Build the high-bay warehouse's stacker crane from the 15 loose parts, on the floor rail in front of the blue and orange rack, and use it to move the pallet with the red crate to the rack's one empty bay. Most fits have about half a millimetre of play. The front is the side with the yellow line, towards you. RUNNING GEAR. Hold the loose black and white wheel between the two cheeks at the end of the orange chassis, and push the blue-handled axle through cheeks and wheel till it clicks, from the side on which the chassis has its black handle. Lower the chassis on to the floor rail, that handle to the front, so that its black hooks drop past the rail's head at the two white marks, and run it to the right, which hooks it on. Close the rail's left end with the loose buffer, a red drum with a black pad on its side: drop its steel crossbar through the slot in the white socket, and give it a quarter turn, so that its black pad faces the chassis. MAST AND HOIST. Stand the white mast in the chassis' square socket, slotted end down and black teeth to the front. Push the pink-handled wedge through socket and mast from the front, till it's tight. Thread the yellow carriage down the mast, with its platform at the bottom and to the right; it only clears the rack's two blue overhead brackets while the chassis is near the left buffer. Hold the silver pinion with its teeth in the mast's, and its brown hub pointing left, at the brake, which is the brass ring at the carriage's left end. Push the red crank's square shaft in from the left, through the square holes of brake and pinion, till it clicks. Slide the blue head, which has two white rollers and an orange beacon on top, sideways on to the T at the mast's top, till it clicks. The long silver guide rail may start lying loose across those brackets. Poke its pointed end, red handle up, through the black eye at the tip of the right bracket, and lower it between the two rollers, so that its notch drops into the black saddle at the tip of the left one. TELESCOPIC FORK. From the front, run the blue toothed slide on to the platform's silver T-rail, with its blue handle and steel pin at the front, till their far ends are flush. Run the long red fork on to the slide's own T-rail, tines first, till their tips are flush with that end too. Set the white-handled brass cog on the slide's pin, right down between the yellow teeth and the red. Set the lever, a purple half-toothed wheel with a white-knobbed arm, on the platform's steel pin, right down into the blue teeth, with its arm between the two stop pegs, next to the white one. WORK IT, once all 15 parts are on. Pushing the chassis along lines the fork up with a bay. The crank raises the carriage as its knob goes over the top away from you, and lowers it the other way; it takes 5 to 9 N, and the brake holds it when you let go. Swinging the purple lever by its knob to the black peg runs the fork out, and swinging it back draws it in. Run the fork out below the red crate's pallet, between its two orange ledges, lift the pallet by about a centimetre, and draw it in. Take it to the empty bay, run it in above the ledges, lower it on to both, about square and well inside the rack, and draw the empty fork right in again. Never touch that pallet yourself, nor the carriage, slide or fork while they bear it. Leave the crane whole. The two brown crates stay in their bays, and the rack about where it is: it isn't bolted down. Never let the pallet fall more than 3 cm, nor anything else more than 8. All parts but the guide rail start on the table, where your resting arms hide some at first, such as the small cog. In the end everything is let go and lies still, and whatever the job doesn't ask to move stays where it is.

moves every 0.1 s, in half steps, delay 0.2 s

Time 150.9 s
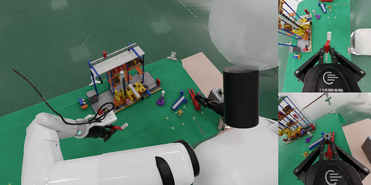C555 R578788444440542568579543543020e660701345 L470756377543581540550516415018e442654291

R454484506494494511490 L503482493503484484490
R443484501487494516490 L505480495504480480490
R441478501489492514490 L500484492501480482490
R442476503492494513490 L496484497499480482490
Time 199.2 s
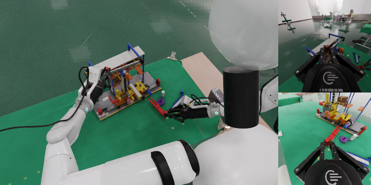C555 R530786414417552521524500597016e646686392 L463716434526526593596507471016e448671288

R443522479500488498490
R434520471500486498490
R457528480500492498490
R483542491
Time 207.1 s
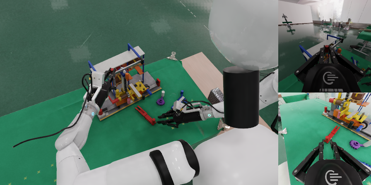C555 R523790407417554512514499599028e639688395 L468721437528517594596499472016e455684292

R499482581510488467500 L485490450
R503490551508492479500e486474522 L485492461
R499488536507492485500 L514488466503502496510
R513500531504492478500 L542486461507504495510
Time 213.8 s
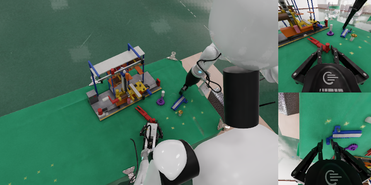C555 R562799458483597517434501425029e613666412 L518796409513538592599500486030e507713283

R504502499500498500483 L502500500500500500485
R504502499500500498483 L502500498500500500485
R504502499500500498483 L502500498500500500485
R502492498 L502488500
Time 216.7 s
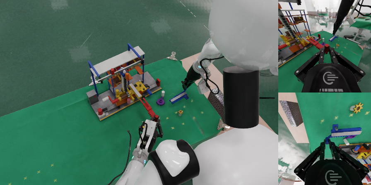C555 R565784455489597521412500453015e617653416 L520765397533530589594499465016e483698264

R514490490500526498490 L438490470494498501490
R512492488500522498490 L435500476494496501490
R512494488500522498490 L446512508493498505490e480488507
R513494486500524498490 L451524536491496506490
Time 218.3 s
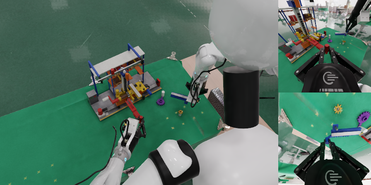C555 R575782440511597521410501544015e609652416 L502765396532538587594500466016e470690265

R511514472500536500490
R509514471498538500490
R512516470498538498490
R507516471500538498490
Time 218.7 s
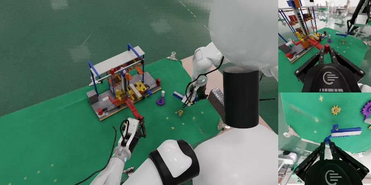C555 R578785435516597517426500567015e605655415 L502765397532538587594500466016e470690265

R508516469498536500490
R509516471498538500490e493528493
R509516473500540500490e493528493
R509518471500538498490
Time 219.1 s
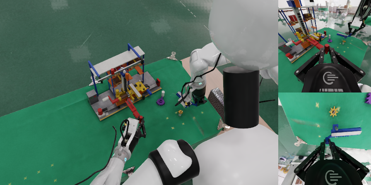C555 R579787430520597512447501585015e602659414 L502765397532538587594500466016e470690265

R509518473498538498490
R507516473498538500490
R507516473498538500490
R506520481498522500490
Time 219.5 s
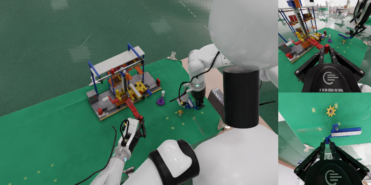C555 R580790425523597506473501596015e601663412 L502765397532538587594500466016e470690265

R504522491500506500490
R501522496
R502518498
R504518499
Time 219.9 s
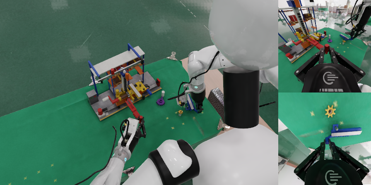C555 R581794423522597502486501599015e600666412 L502765397532538587594500466016e470690265

R502514498
R502514498
R502512500
R504508501
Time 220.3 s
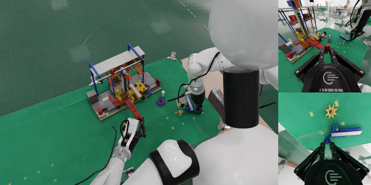C555 R581797423522597502486501599015e600667411 L502765397532538587594500466016e470690265

R504504501e497512495
Re497512495
R505502497
R506502499
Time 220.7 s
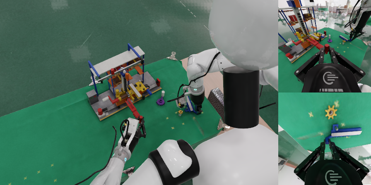C555 R581798423522597502486501599015e600669410 L502765397532538587594500466016e470690265

R504502499
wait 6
R500502500500500498514
R500502500500500498513
R500500500500500500511
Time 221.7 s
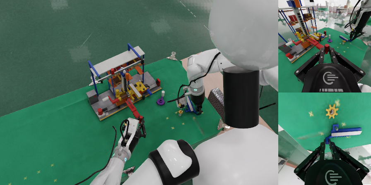C555 R581798423523597502486501599016e600669410 L502765397532538587594500466016e470690265

hold
hold
R496500501
hold
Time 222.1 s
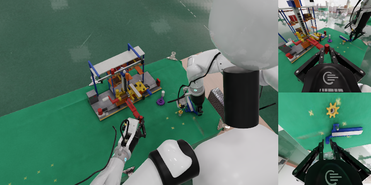C555 R582798422523597502486501599027e600670410 L502765397532538587594500466016e470690265

R490474498498500502500
R484450499495502503500
R481448505489506516500
R486460508483510525500
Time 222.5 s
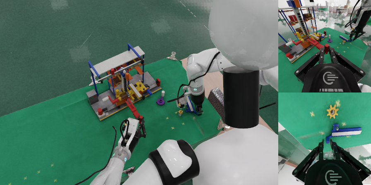C555 R580795422523597501486502599027e601668411 L502765397532538587594500466016e470690265

R512472512481516527500
R522478510482520529500
R534490502484522530500
R538498495484522530500
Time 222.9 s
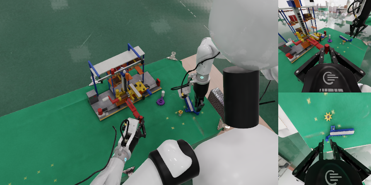C555 R578788423506599489490512599027e614663413 L502765397532538587594500466016e470690265

R539508489486522530500
R534512490488524530500
R532516490492522531500
R528516493496524530500
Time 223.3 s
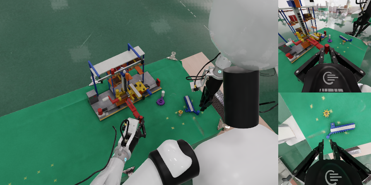C555 R583787422482596480499520598027e635664409 L502765397532538587594500466016e470690265

R525516495500524531500
R525516499502522531500
R524516500505524529500
R520514502507526528500
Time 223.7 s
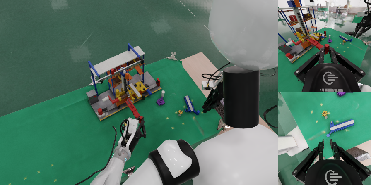C555 R587789422458589483506522597027e652669399 L502765397532538587594500466016e470690265

R518512499509526528500
R520512500509526526500
R520512493510526524500
R514510490512526525500
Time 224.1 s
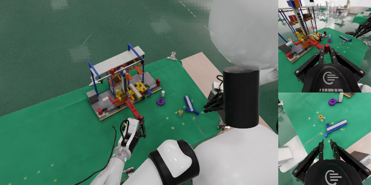C555 R588791424438578497517517597027e663675386 L502765397532538587594500466016e470690265

R513508484512526525500
R510508479510528522500
R503504474512528523500
R501502474514526521500
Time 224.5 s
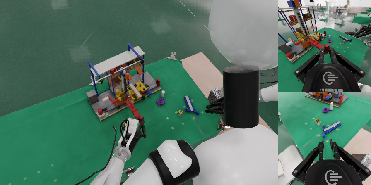C555 R591791424426565517530510595027e669682372 L502765397532538587594500466016e470690265

R495502475514528521500
R486498479515530519500
R481502482510524514500
R482508486504516509500
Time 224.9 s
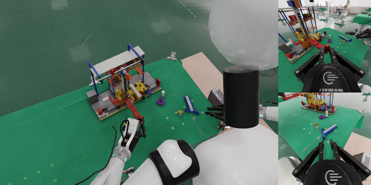C555 R590790421423551538546503589027e668691355 L502765397532538587594500466016e470690265

R486506497505512505500
R486506497506510503500
R487506495506510503500
R486506497505510505500
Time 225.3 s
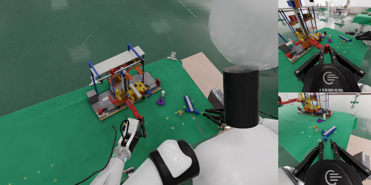C555 R587791420425545549555501583027e664698344 L502765397532538587594500466016e470690265

R493504497501508504500
R496500499
R500498502
hold
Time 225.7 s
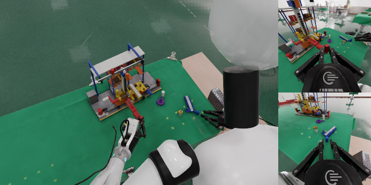C555 R585792419427542554560500580027e661701340 L502765397532538587594500466016e470690265

hold
hold
hold
R486508512
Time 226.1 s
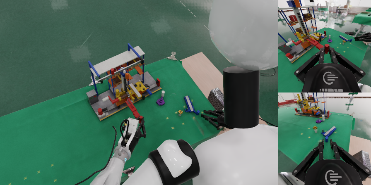C555 R585792419427542554560500580027e660701340 L502765397532538587594500466016e470690265

R474518521
R469518523
R474512518
R486508508
R496506499
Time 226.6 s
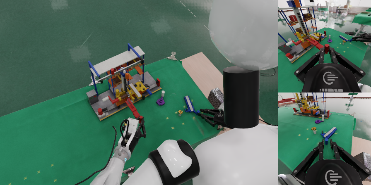C555 R581795423427541555560500580027e657704342 L502765397532538587594500466016e470690265

R501504496498500498473
R499502496500500498473
R502502498500500500483
R504504501500500500486
